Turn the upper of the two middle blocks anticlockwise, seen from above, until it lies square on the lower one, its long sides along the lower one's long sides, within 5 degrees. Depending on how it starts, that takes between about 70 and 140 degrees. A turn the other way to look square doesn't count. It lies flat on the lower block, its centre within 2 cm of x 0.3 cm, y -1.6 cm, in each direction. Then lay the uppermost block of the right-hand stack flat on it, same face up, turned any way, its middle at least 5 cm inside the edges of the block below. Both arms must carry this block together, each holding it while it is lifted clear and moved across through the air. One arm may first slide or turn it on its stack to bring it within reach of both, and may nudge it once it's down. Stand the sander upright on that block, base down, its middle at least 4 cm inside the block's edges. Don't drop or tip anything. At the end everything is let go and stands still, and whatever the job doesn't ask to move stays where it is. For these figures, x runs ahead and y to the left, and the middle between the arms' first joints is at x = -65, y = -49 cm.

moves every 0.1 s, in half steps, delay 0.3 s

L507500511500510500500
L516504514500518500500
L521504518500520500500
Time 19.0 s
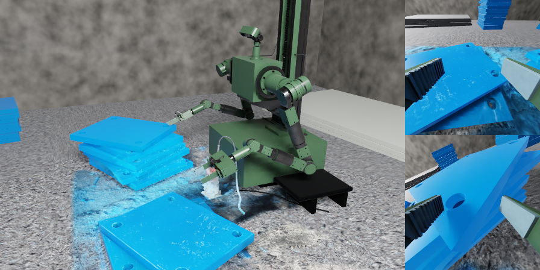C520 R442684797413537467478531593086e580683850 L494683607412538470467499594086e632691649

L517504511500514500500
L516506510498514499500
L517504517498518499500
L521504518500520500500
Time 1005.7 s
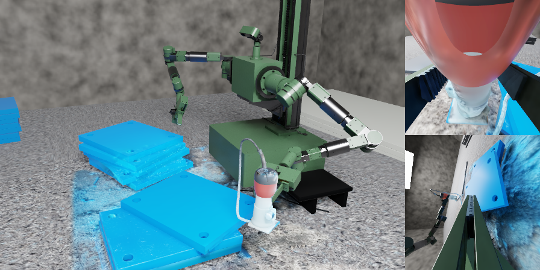C520 R468653704504538407462586533000e444587843 L552663529444525421418499557064e675634596

L488512521501504496490
L485512524502504494490
L482512525500504494490
L482512525499504496490
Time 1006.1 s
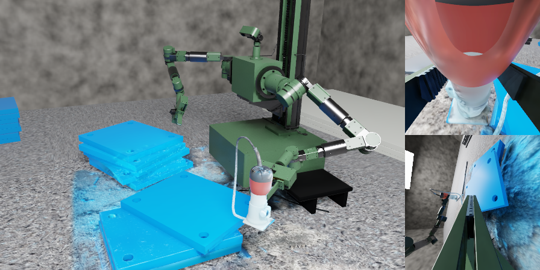C520 R468653704504538407462586533000e444587843 L549663533443525422419498559064e674636595

L484512526
L484512526501504496490
L486512520501504496490
L486512520502504494490
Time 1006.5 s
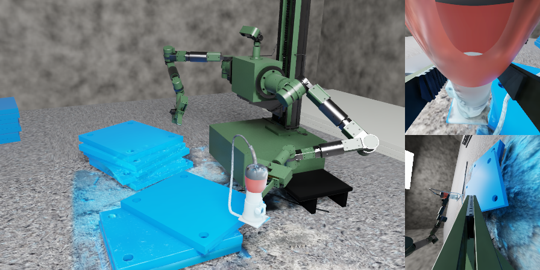C520 R468653704504538407462586533000e444587843 L545663537441524423421499561064e672638594

L485512524502504494490
L481512527501504496490
L482512525499504496490
L482512525500506494490
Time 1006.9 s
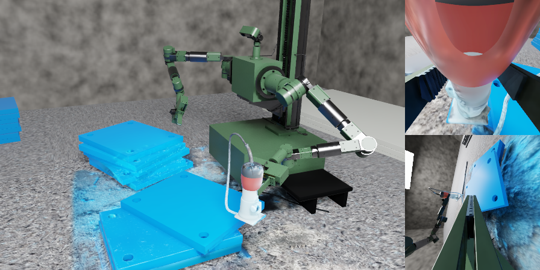C520 R468653704504538407462586533000e444587843 L542663541439524425422499563064e670640593

L484512526502506494490
L488512521
L486512520
L484512526499504496490
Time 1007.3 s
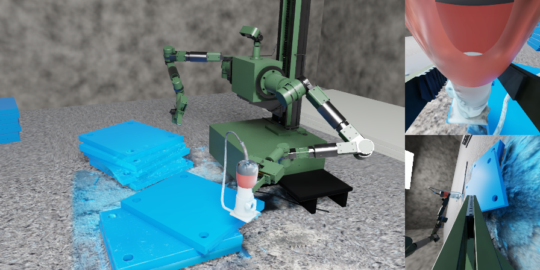C520 R468653704504538407462586533000e444587843 L538663546437524427424499565064e667643592

L481512529499506496490
L481512527500504494490
L482512525501504496490
L482512525501506496490
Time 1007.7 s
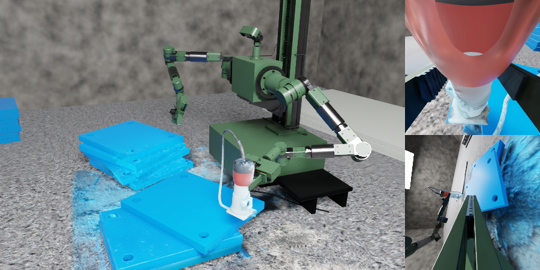C520 R468653704504538407462586533000e444587843 L535663550436524427425499566064e664645592

L487512523502504494490
L487512523500504494490
L482512525499504496490
L481512527501506496490
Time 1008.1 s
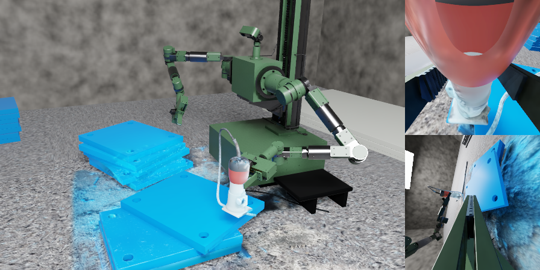C520 R468653704504538407462586533000e444587843 L531663555434524429427499568064e661649592

L481512527501506496490e483508494
L481512527500504494490
L481512527500504494490
L485510522499504496490
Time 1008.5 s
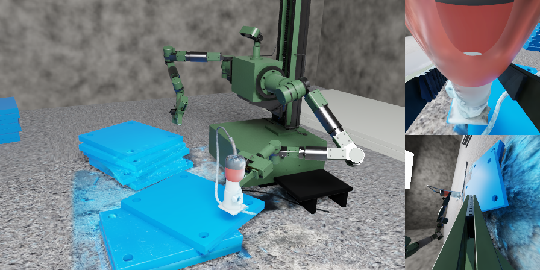C520 R468653704504538407462586533000e444587843 L527663559432523430428499570064e658652592

L487512523499506496490
L484512526502506494490
L481514529502506494490
L481512529499504496490
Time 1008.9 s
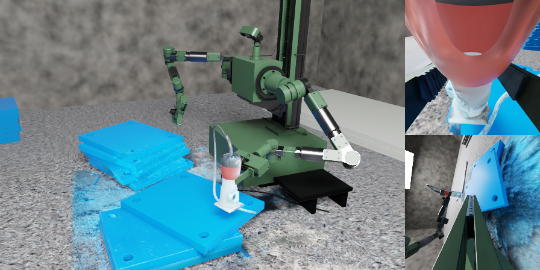C520 R468653704504538407462586533000e444587843 L524663562431523431430499571064e654655592

L481512529499504496490
L481512529499506496490
L485512522500506494490
L485512522500506494490
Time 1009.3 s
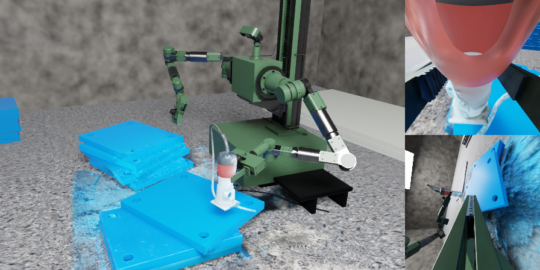C520 R468653704504538407462586533000e444587843 L520663567429523433431499572064e651658592

L482512525499506496490
L481512529499506496490
L481512529500504494490
L481512529502504494490
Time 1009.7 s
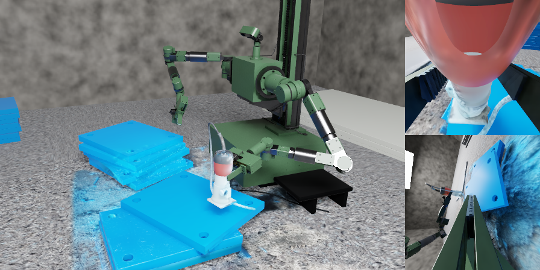C520 R468653704504538407462586533000e444587843 L517663571427522435433499574064e647661593

L480510531501506496490
L485512524499506496490
L485512524499506496490
L483512528499506496490
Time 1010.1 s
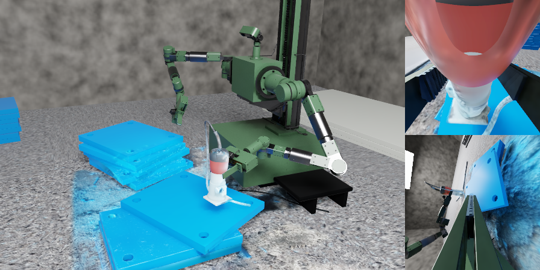C520 R468653704504538407462586533000e444587843 L513663576426523436434499576064e643665594

L480512531500506494490
L481512529500506494490e475510497
L480512531499506496490e477508498
L480512531499506496490
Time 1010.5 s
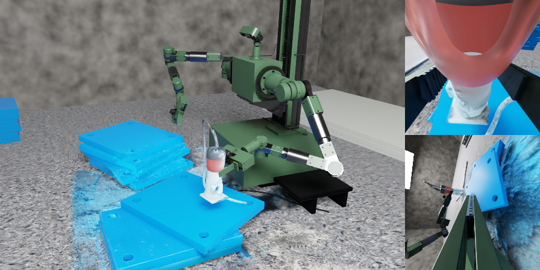C520 R468653704504538407462586533000e444587843 L509663579425522438436499577064e639668595

L485510524499506496490
L483512524499506496490
L480516527498506493490
L479516528498508493490
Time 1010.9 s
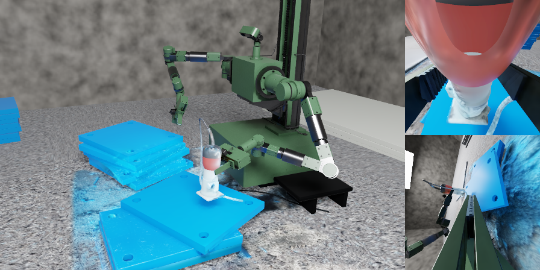C520 R468653704504538407462586533000e444587843 L506663584423522440438499579064e634670595

L477516528499508496490
L478516526499508496490
L483514524499506496490
L481520517499504496490
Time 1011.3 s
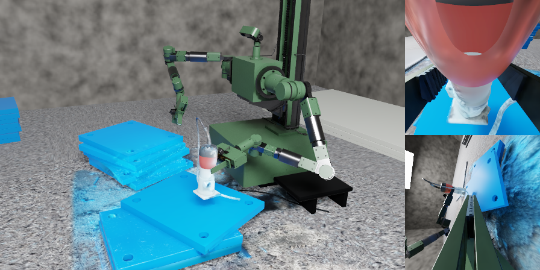C520 R468653704504538407462586533000e444587843 L502663587422521442440500580064e631672596

L477528511500504494490
L478530509500504494490
L479526510498504495490
L481526510498504495490
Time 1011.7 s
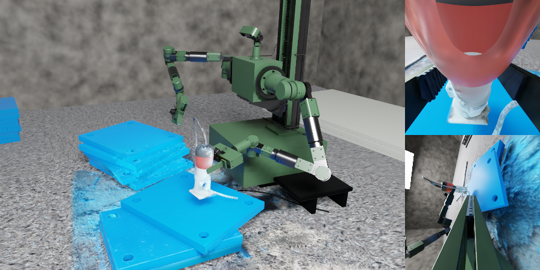C520 R468653704504538407462586533000e444587843 L498665589421522443442499581064e628674597

L486522510499504496490
L488522504500504494490
L489522502500502494490
L490522503
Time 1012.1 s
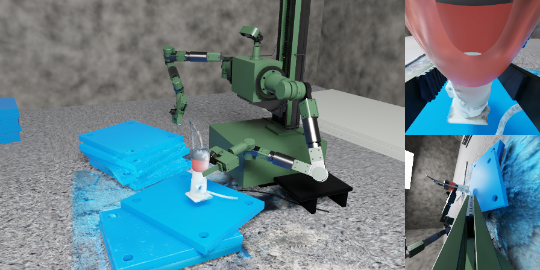C520 R468653704504538407462586533000e444587843 L494668589420521444442499582064e625675598

L492522504
L492522504499504496490
L492520504499504496490
L493518506499504496490
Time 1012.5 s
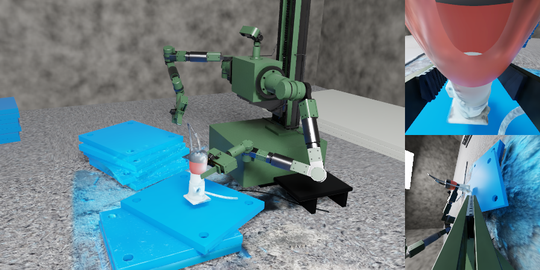C520 R468653704504538407462586533000e444587843 L492671588421522443442499581064e624675598

L493518506499502496490
L494518504498502495490
L494518504498504493490
L496518505500504494490
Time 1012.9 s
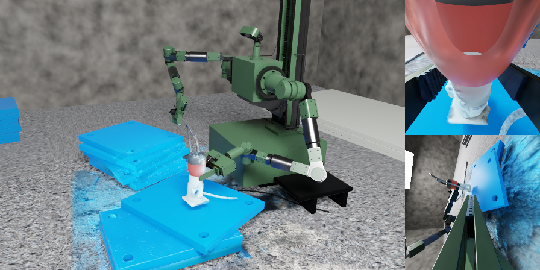C520 R468653704504538407462586533000e444587843 L491672587420521444442499581064e624675598

L496518505
L494520504
L493520506
L493518506
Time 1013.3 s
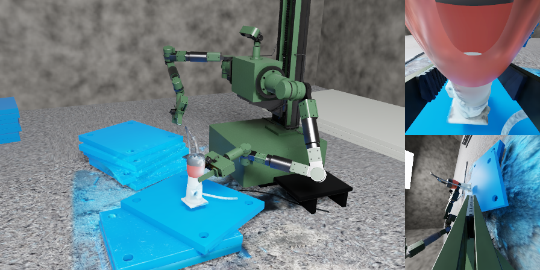C520 R468653704504538407462586533000e444587843 L490673586420522444442499582064e624675598

L493516506
L496518505
L498516506
L499512508
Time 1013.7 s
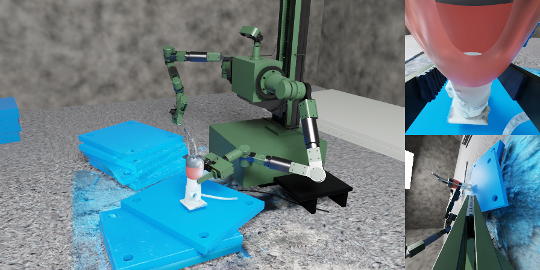C520 R468653704504538407462586533000e444587843 L489675586420522444442499582064e623675598

L501512509
L501512509
L499512508
L500508506
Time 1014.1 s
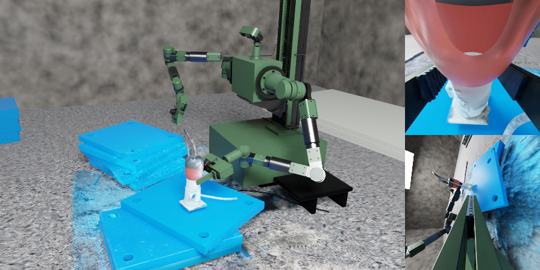C520 R468653704504538407462586533000e444587843 L488675585420522444442499582064e623675598

L501504504
hold
hold
hold
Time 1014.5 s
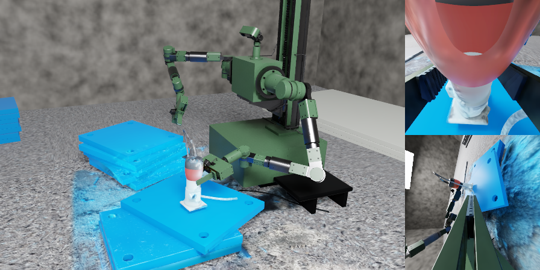C520 R468653704504538407462586533000e444587843 L488676586420523445443501582064e623675598

hold
L500508500
L500514500501500496490
L500516500504500495490
L500512500
L500510500501500498490
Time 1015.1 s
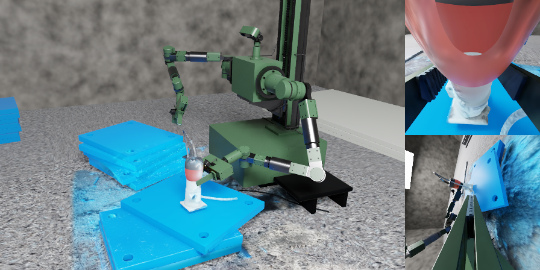C520 R468653704504538407462586533000e444587843 L488678587420524445443501582064e623675598

L500510500
L500510500501500496490
L500510500
L500506500
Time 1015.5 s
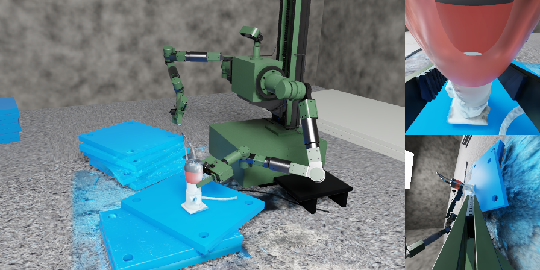C520 R468653704504538407462586533000e444587843 L488680587421526445443501582064e623675598

L500506500
L500508500
L500510500
L500506500
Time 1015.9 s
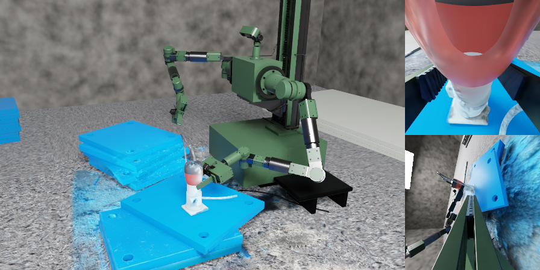C520 R468653704504538407462586533000e444587843 L488682587421528445443501582064e623675598

L500508500
L500510500
L500508500
L500510500
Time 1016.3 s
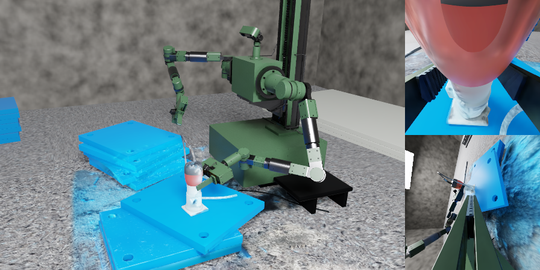C520 R468653704504538407462586533000e444587843 L488682586421527445443501582064e623676598

L500512500
L502512501
L502512501
L500510500
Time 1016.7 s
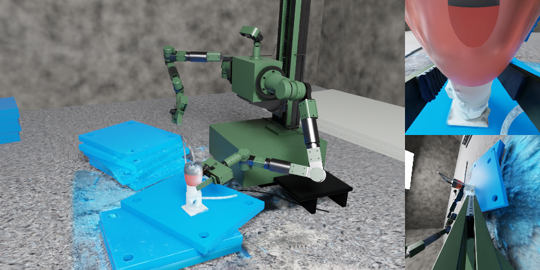C520 R468653704504538407462586533000e444587843 L488682586421526445443501582064e624676598

L499508502
L500506500
L502508501
L502508501
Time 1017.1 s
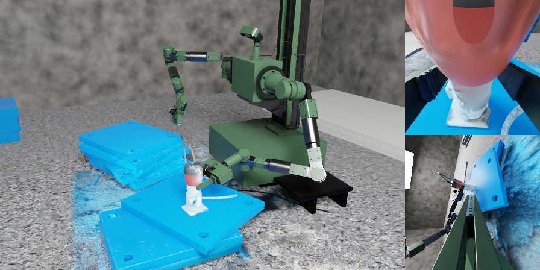C520 R468653704504538407462586533000e444587843 L488682586420525445443500582064e624676598

L500508500
L500504500
L500504500
L500506500
L502506501
L502504501
L500504500
hold
hold
hold
L502502501501500498523
L502504501501500498523
L501502498502500501517
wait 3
